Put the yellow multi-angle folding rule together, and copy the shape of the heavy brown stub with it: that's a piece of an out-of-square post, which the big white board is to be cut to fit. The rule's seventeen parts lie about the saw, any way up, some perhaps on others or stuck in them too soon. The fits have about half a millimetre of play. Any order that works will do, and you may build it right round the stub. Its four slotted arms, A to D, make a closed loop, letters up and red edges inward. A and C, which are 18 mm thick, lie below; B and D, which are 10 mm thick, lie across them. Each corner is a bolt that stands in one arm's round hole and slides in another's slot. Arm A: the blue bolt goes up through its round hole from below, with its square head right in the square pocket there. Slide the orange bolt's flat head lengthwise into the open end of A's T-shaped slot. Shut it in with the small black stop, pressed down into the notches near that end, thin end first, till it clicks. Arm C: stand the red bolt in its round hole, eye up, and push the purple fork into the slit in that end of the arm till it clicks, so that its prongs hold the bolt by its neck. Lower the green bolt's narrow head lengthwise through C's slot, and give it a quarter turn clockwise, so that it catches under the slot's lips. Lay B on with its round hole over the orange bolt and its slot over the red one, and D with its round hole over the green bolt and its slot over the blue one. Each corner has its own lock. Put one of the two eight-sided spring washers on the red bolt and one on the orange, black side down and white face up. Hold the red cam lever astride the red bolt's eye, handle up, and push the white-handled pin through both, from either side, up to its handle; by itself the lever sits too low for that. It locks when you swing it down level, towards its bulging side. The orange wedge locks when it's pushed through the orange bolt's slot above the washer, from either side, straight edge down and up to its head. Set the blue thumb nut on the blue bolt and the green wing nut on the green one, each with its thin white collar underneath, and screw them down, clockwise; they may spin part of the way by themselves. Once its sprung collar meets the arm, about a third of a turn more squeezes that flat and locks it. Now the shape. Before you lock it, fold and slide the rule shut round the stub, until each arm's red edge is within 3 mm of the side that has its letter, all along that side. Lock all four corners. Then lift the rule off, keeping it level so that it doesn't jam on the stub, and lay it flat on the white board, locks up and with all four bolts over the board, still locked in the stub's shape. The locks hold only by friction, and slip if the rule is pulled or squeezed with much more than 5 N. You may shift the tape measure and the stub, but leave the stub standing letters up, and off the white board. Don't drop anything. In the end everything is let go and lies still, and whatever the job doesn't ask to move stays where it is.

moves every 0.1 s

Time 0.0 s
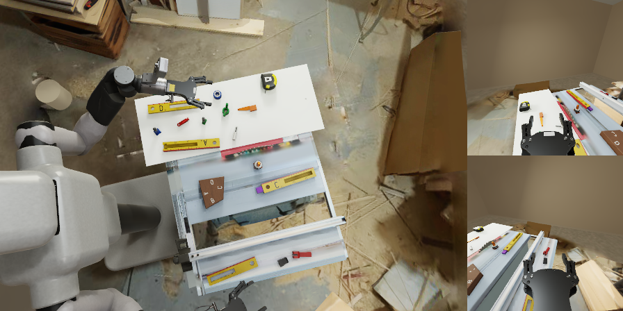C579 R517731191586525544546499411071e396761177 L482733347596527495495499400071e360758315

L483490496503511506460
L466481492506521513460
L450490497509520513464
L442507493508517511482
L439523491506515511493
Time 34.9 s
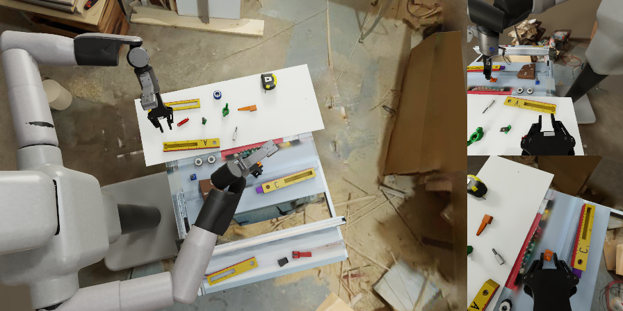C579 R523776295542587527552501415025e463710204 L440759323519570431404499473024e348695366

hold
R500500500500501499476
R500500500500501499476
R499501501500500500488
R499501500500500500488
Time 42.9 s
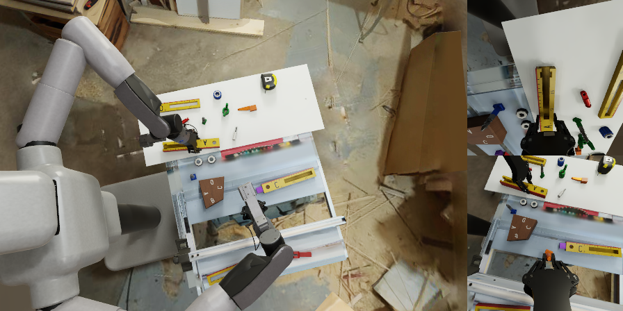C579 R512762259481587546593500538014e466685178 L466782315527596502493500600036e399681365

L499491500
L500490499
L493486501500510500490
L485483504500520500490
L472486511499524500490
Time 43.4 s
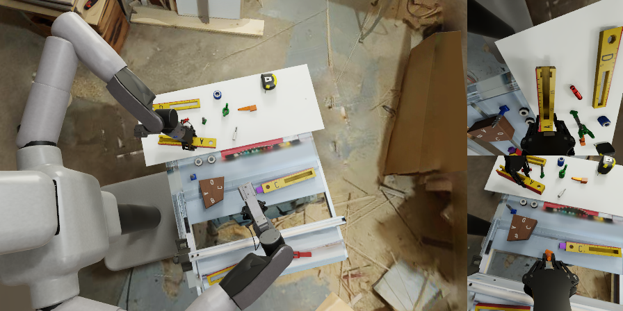C579 R512762259481587546593500538014e466685178 L462775317526596497513499599036e391680367

L460490514499526500490
L463500512499525500490
L472508507499523500490
L484513503499512501490
L491516499499503502490
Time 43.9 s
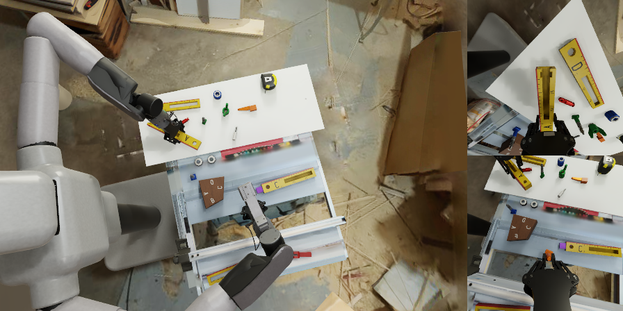C579 R512762259481587546593500538014e466685178 L449777321525596488547499588036e373684371

L497510499e506495499
L497504499e504494499
hold
hold
hold
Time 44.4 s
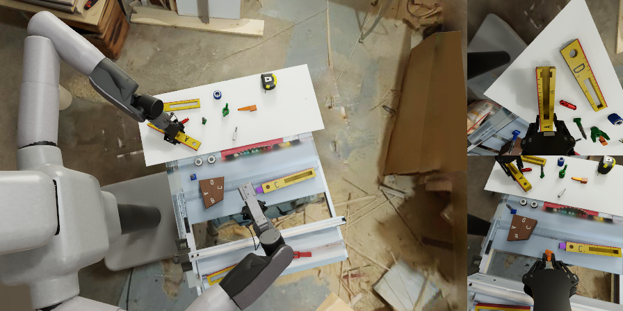C579 R512762259481587546593500538014e466685178 L449779321524596488547500588036e375683370

hold
L500504499
L500507499
L499508500
L499507500
L499506501
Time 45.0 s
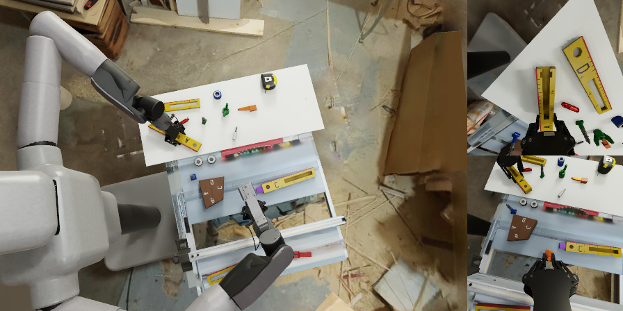C579 R512762259481587546593500538014e466685178 L449781321524596487547500588036e376683370

L499504501
L499502501
hold
hold
L500501500501499500514
L500501500501499500512
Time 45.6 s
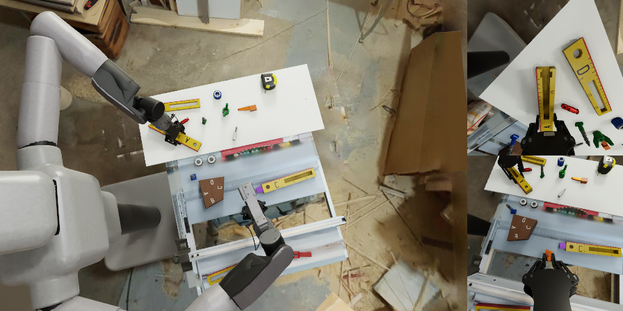C579 R512762259481587546593500538014e466685178 L449782321524596488546499589041e376683370

L499501499500500500510
hold
hold
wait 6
L500496500
L499493500
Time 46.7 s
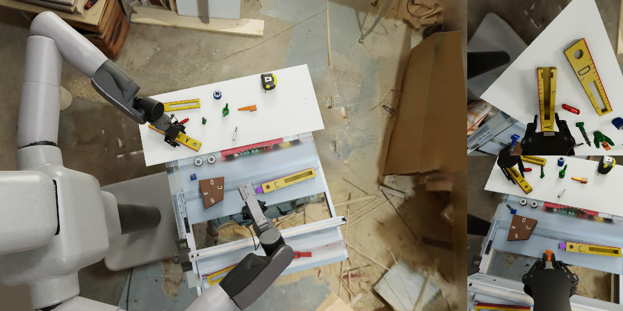C579 R512762259481587546593500538014e466685178 L448782321524596488547500589047e376683370

L500490501
L500488501
L500487501
L500487500
L499479502
